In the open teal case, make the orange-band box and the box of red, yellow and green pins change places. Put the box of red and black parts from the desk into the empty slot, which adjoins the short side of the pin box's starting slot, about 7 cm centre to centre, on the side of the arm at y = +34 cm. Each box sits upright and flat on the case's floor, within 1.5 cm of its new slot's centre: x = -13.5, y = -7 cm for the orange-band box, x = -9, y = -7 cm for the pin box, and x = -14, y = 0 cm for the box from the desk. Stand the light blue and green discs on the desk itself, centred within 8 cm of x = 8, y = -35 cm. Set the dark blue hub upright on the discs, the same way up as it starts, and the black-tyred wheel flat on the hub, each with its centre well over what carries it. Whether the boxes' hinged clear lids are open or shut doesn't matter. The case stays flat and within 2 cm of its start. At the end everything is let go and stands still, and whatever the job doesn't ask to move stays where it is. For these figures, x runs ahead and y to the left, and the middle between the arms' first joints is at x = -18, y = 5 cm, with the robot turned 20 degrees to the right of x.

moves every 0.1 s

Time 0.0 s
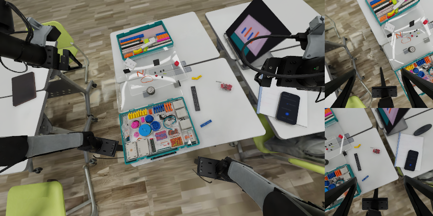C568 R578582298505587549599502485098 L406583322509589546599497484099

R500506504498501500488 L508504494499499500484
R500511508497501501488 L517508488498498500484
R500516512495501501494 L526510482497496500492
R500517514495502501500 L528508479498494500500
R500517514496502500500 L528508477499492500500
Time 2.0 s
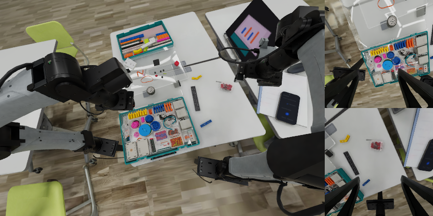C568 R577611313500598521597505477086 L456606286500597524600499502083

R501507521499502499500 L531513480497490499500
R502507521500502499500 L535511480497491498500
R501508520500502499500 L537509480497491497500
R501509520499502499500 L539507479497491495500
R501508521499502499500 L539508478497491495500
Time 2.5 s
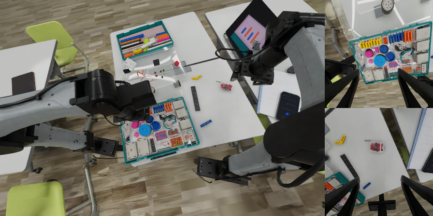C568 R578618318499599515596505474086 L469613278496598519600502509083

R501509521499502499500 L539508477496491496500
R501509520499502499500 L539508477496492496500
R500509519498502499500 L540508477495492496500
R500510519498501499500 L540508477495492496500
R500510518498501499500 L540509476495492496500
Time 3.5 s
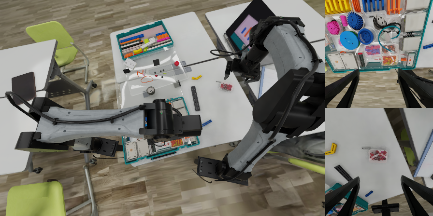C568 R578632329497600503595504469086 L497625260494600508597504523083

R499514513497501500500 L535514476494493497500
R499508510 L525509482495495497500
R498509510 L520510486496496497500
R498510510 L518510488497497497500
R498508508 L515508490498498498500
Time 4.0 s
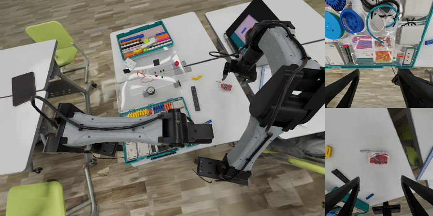C568 R578636331496600500595504468086 L504631255495600504596504528083

R498513506 L512510491498498498500
R498516504 L512509492498499497500
R497518502 L509510493
R497514501 L504510494
R497512501 L500512494
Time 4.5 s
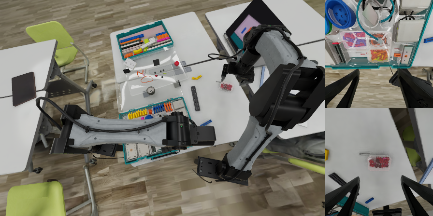C568 R578640331496600501595504468086 L508634254498600503596501529083

R497512502 L500513495
R497513501 L499514495
R497514500 L499514495
R497513501 L499515495
R497511501 L499512495
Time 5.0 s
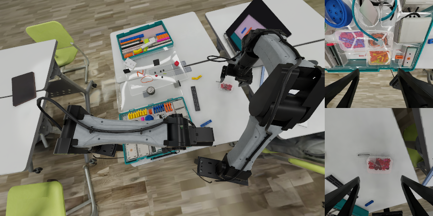C568 R578643331497600501595504468086 L508637253498600503596501529083

R497508501 L499509495
R497507501 L499506495
R497506501 L500506495
R497506502 L500505496
R497505502 L500503498
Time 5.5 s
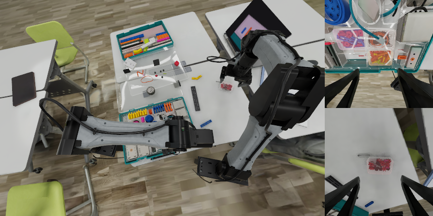C568 R578644332496600501595504468086 L507639252497600503596502529083

R498505501
R500503500
hold
hold
hold
R508505500500504500500 L501505499
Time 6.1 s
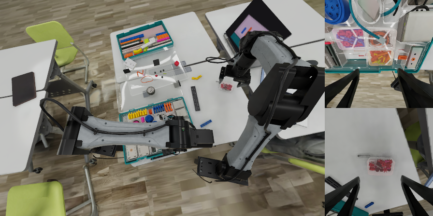C568 R578645332497600500595503468086 L508639252497600502596502529083

R515510500500508500500 L502511498
R513509499500507500500 L501511498
R511511498499506500500 L499513498
R510511499500506500500 L500514498
R509512500500505500500 L499515499
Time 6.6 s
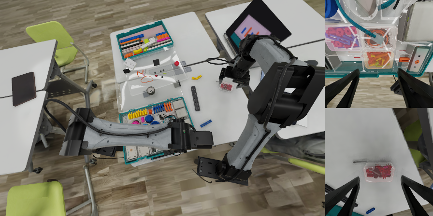C568 R579649333498600501593503463086 L509644252498600502596502529083

R507512498499504500500 L498515499
R507508497 L498510500
R504506498 L499507500
R501504500500500500500 L500506500
R499504501 L500507500
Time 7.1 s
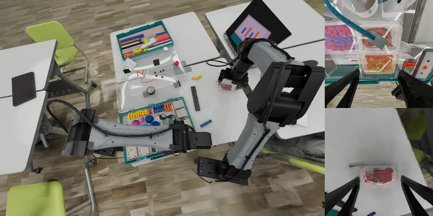C568 R580653333498600501592502462086 L509647251497600502596502529083

R498505501 L500507500
R498504501500499500500 L500506500
R499503500 L500504500
L499503500
hold
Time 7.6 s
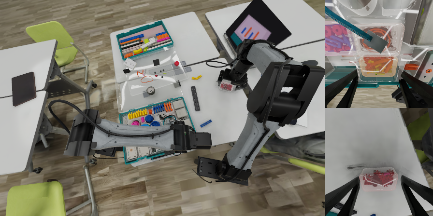C568 R580654333498600501592502462086 L509649251497600502596502529083

hold
hold
hold
R499500500500499500460 L500500500501500500460
R499499500500500500460 L500500500501500500460
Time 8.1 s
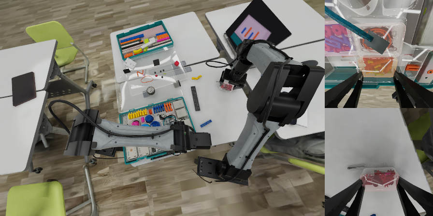C568 R579654333498600501592502462064 L509649251497600502596502529064

R500499500500500500460 L500500500500500500460
R500499500500500500460 L500500500500500501460
R500499500500500500460 L500500500500500500460
R500499501500500500460
R501487505502500500490 L505487500500500498490
R502474509505500499490 L509473500500500495490
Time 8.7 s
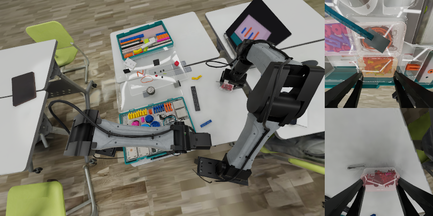C568 R579654333498600500592502462063 L508649251497600502596503529064

R502462511507500499490 L511463500500500493490
R503453513509500498490 L512455500500500491490
R502445510509498498490 L509449500500500491490
R501437508509496498490 L508443500500500491490
R493442497508493498490 L506440501500500490490
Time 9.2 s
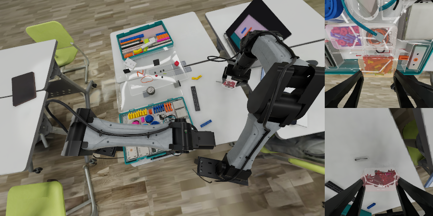C568 R579644332497600499593502463063 L509640251496600502596503529064

R486451487507491499490 L503441503500500490490
R477465478506490499490 L490456507500500493490
R473478473504491499490 L479469512500500494490
R471485471504492500490 L471479515500500496490
R472487472505492500490 L468484518500501497490
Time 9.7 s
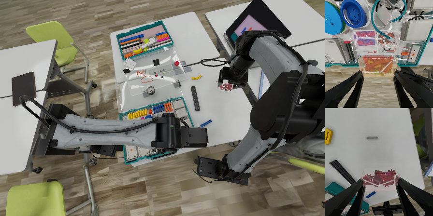C568 R569638322498600501596502474063 L500631253497600502596502529064

R472485471505493500490 L472485520501501495490
R472485472505493500490 L472484520501501495490
R471486472505494500490 L472483520501501495490
R471488471505494500490 L472485521501501495490
R471489471505495500490 L473486522501502495490
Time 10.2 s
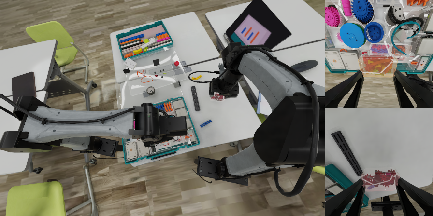C568 R556637309498600501599502486063 L488630259497600502595502530064

R472489472505496501490 L473487523501502495490
R472490472504497501490 L475487524501502495490
R472491472504497501490 L475488524501502495490
R471491472504497501490 L476488525502503495490
R472492472504497501490 L476488525502503495490
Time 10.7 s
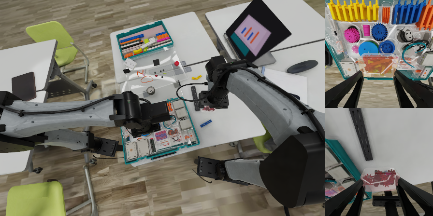C568 R543636296498600501600502496063 L477629268498600502595502531064

R472492472505498502490 L477489526502503496490
R472493472504498502490 L477489527502503496490
R471493472504498502490 L477490528502503496490
R471493472503498502490 L477490528502503496490
R471494471503499502490 L477490528502504497490
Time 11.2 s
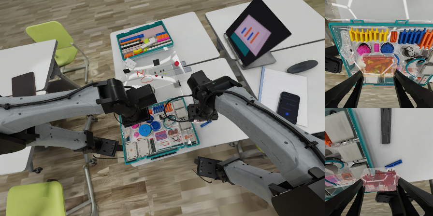C568 R530636283497600502600503507063 L467628279499600502595500532064

R471494471503499503490 L478490528502504497490
R471494471502499503490 L478491528503504497490
R471494472502499503490 L478491528503504497490
R469494473501499503490 L477490528503505498490
R468494473501500502490 L477490528503505498490
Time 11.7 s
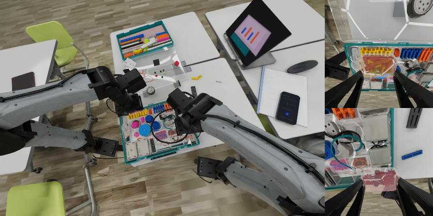C568 R516636271496600502598503517063 L460628290500600503595500532064

R467494475501500502490 L481492532502505498490
R465494477501501503490 L484493535502504499490
R463494481501501503490 L484492535502504499490
R459492485501500503490 L484490535502505499490
R455490488502500504490 L482488534503505498490
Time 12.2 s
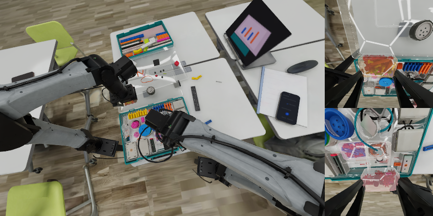C568 R503637260498600500597501525063 L452629302498600502595501532064

R454491489502499505490 L482488533503505498490
R467491495502501505490 L488489524503504498490
R472497499501502504490 L490492522503504498490
R473500502501502503490 L491494520503503498490
R471503502501501503490 L490496522503503498490
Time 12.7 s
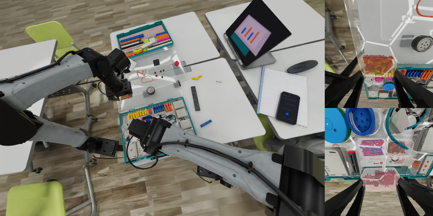C568 R492640256499600500596501528063 L446629309498600501595502530064

R481503501501501503490 L493499516503503499490
R489502501501502503490 L496501512503503499490
R494501501501502502490 L496502508502502499490
R498503500 L494504505
R501505499 L493506502
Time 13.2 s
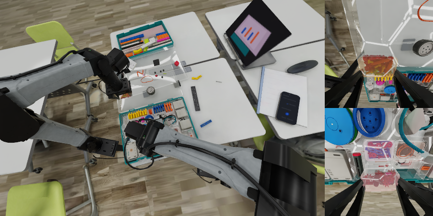C568 R489643256498600501596502528063 L444632312498600502596501529064

R503506498499502500490 L493506501500501500490
R503506498 L494506502
R501506499499502499490 L494505503500500500490
R501504499 L495503502
L496500503
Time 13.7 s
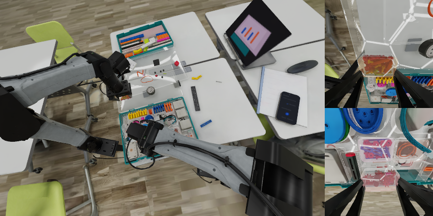C568 R490645256500600500596500528063 L443634311497600500596503529064

L497498504
R499498500 L497498504
R499498500 L497498504
R499498500 L497498504
R499498500 L497498503
L499498501
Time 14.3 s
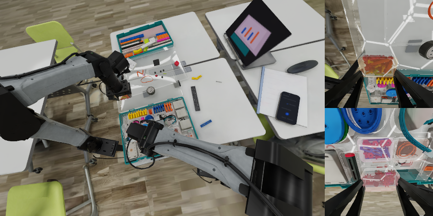C568 R490646256500600500596500527063 L443634312497600500596502529064

L499498501
L500498500
L500498500
L500498500
L500498500
L500498500
L500497501
L500498501
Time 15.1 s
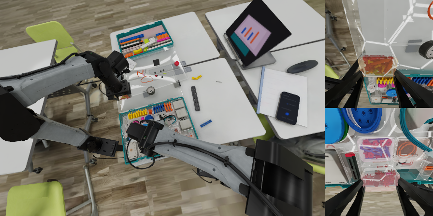C568 R490646255500600499596500527063 L442634312498600500596502528064

hold
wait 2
R499503499
R500508498
R501513497
R504515496
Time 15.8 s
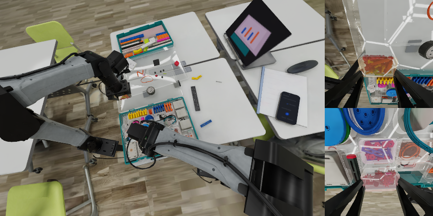C568 R489647256498600500596502526063 L442634312498600501596502528064

R503512496
R503512496
R503513497
R504514497
R504515497499499497490
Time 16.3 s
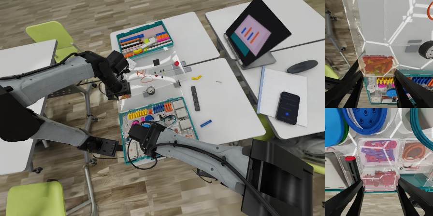C568 R489649256496600501596504526063 L442634312498600501596502528064

R503517497499499497490
R504516497499499496490
R505514496498499495490
R505511496498499495490
R505510497499500496490
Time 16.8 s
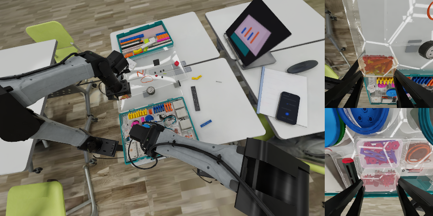C568 R489651256496600501596504526063 L442634312498600501596502528064

R504509497499499496490
R504509496499499496490
R504508497499500497490
R503505499
R502502500
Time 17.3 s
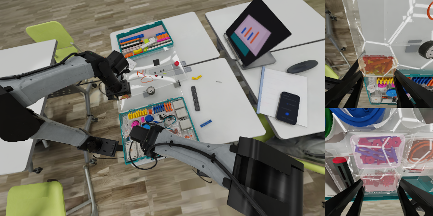C568 R490653255499600500596501527063 L442634312498600501596502528064

hold
hold
hold
R500500501500500500514
R500500501500500500507
R500500501500500500505
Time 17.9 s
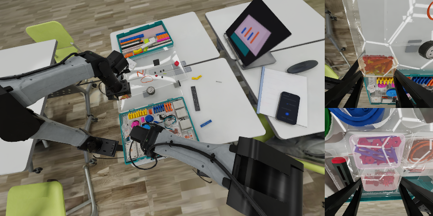C568 R490653255499600500596501527071 L442634312498600501596502528064

hold
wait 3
R494486503502500504500
R488472505503500508500
R488466505503500508500
R488462505503500508500
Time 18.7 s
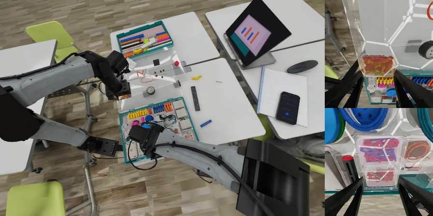C568 R489649255496600501596503527070 L442634312498600501596502528064

R490466504503492506500
R493469503503485504500
R493470503503478504500
R493469504504474505500
R493470505504472506500
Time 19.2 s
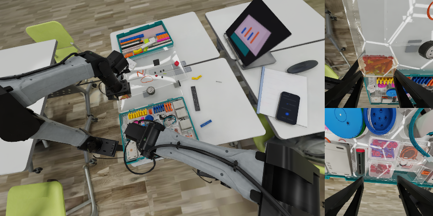C568 R488642255496600501590504543070 L442634312498600501596502528064

R495471506504471505500
R497473508504470505488
R498474509504469505488
R500476512505469505494
R501478513505469505500
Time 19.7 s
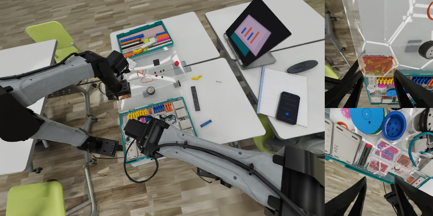C568 R489637257494600500570504571058 L442634312498600501596502528064

R509486512503469502500
R516492511502470499500
R517493512502469499500
R517494512502469500500
R517493512502469500500
